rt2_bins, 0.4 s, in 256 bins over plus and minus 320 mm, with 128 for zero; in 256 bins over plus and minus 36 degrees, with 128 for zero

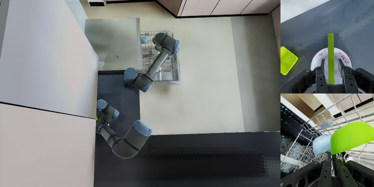R -270 -853 575, 77 -50 -39, -61 -40 -68, 5. L 294 -64 921, 28 -14 -95, -43 -90 1, 32. Camera -76 141 2418, 0 -20 -98, -100 2 0

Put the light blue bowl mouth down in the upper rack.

0 128 128 127 128 128 128 249 130 127 121 128 128 128 162
